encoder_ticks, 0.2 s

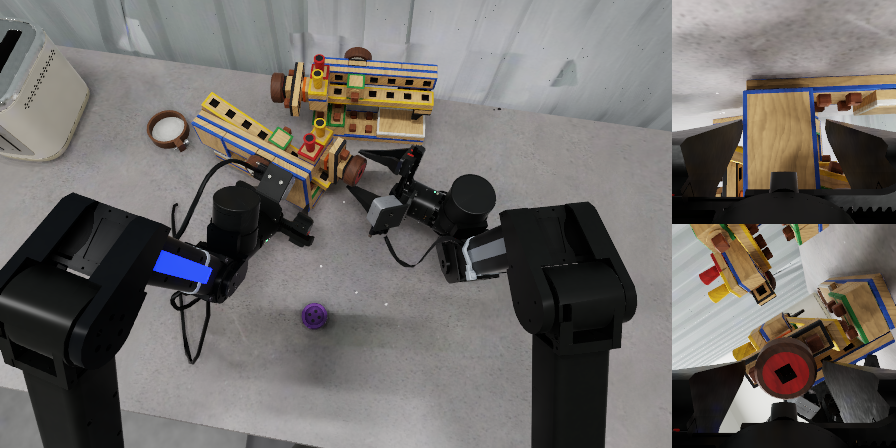R joints 12 145 67 76 -53 -62, 481 -13 128, 43 90 -1, -48 22 -85, 68. L joints -15 125 47 45 6 8, 454 110 54, 75 -32 -58, 42 91 4, 72. Camera 134 1 757, 37 3 -93, 8 -100 0
2186,3694,2814,2914,1448,1348,68,1873,3466,2583,2559,2111,2140,72

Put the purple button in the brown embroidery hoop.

2188,3702,2818,2929,1436,1623,72,1874,3422,2536,2582,2135,2144,78
